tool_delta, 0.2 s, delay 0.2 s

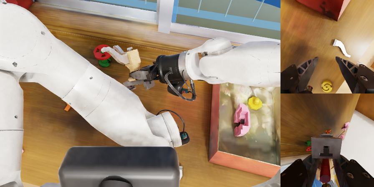R -17 654 443, -83 52 20, -50 -53 -69, 30. L 48 753 213, 12 99 10, 31 6 -95, 55. Camera 854, -1 87 49, 100 1 0

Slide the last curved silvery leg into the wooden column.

R500500500500500500470 L508521509499495485501
